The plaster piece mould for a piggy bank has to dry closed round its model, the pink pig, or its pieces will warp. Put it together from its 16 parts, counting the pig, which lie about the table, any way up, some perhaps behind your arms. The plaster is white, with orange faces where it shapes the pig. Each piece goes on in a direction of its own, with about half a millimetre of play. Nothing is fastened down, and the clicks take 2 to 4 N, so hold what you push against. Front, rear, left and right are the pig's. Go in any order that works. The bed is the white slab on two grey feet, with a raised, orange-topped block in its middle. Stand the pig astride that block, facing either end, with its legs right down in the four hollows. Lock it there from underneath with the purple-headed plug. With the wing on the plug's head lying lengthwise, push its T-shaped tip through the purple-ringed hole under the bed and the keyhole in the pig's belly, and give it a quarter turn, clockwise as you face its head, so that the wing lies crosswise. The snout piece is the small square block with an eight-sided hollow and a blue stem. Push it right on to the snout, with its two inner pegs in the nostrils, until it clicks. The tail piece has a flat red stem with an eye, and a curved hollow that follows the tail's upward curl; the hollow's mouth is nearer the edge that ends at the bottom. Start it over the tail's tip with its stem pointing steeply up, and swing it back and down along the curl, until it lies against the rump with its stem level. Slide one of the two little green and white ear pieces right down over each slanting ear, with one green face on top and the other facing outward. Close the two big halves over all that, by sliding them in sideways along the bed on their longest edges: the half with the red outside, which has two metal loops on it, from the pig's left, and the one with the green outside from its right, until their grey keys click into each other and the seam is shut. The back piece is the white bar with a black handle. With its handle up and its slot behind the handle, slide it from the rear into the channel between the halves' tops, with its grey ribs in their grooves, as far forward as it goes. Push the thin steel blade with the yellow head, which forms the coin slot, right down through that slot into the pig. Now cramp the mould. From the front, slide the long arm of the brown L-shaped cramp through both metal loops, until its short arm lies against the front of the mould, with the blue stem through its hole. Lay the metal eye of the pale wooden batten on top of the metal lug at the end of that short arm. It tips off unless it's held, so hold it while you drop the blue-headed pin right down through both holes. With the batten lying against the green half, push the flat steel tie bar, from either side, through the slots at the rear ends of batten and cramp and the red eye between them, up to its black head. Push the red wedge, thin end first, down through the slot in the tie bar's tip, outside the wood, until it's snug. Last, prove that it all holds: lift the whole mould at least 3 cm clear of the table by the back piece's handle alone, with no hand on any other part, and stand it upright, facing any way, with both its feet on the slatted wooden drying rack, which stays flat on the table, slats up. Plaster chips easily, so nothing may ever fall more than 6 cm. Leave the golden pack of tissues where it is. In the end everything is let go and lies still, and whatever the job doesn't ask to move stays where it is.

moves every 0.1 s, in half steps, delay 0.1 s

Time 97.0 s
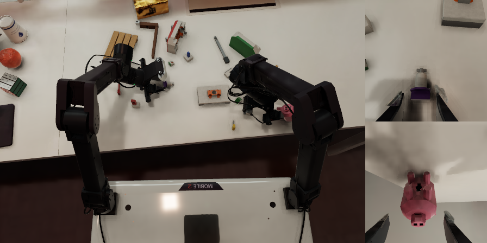C571 R586715333572569489516500599061 L483728363571569513517500401024

L500498500500500500475
L500500500500500500479
L500500500500500500479
L500500500500500500479
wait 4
R477506507499500513523
R453512515497500524523
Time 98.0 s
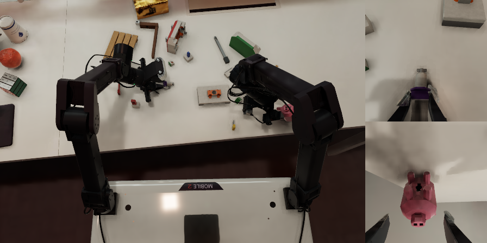C571 R585715334570570488516500599071 L483728363571569513517501401021

R432514526499498532512
R425516529499496532500
R433512529501494529500
R431508528501492529500
R427504530503492530500
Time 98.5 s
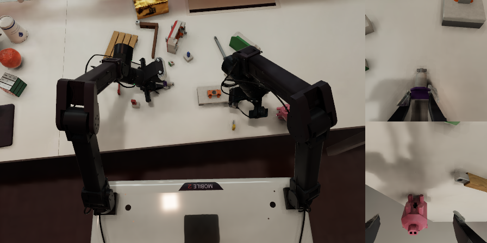C571 R568717340550586490513504599083 L483728363571569513517501401021

R431504528501492529500
R429504527501492529500
R425500526503490530500
R429498524504490528500
R429496524503488530500
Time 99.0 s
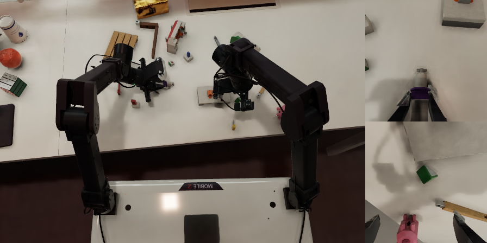C571 R554716345533594494507504600083 L483728363571569513517501401021

R425494526503488530500
R429494524504488528500
R430492522505488526500
R435492521504488524500
R440492521505490522500
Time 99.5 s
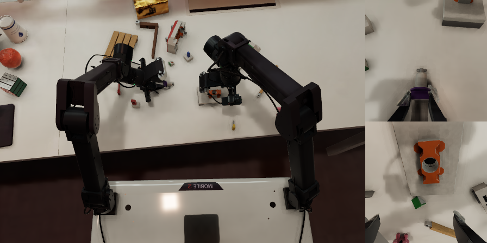C571 R540714350515599497499503600083 L483728363571569513517501401021

R452494517506492518500
R464506513503494514500
R470514510503494511500
R473518509503494511500
R476514508503494511500
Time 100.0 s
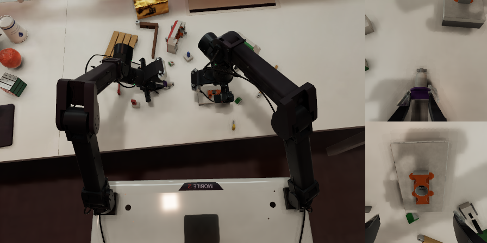C571 R533716352506600499495501600083 L483728363571569513517501401021

R477512507502496508500
R480512506502496508500
R480514506502496508500
R480512506502496508500
R482508506503496507500
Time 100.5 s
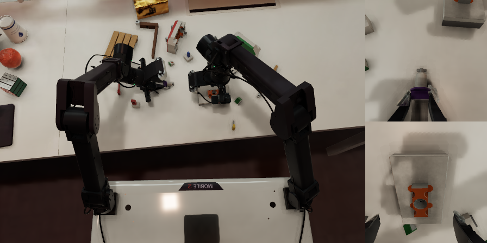C571 R530719352502600499493501600083 L483728363571569513517501401021

R487504506
R490502505
R491500506
R491500506
R491500506
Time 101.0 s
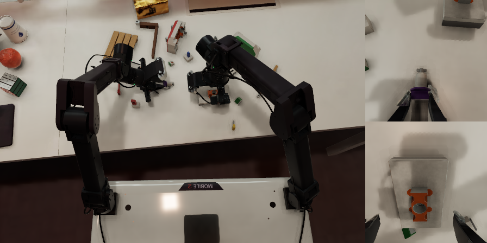C571 R530719352501600500492501600083 L483728363571569513517501401021

R492500505
R496500502
hold
hold
hold
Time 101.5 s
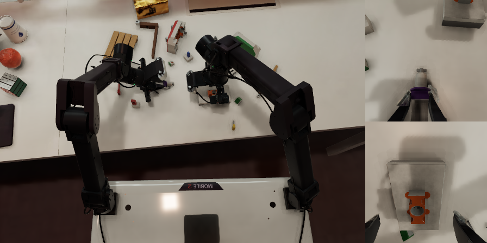C571 R529719353500600500492500600083 L483728363571569513517501401021

hold
R497516501
R497528501
R497534501
R497522501
R498516499
R501516498
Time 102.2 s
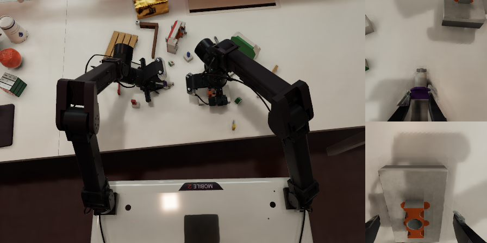C571 R528724353500600501491499600083 L483728363571569513517501401021

R501518498
R500518500
R501520498
R502520497
R501514498
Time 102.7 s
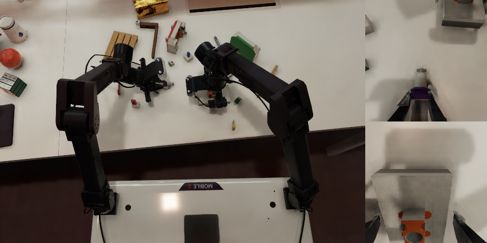C571 R528728353500600500491500600083 L483728363571569513517501401021

R500508500
hold
hold
hold
hold
R501502498498502499460
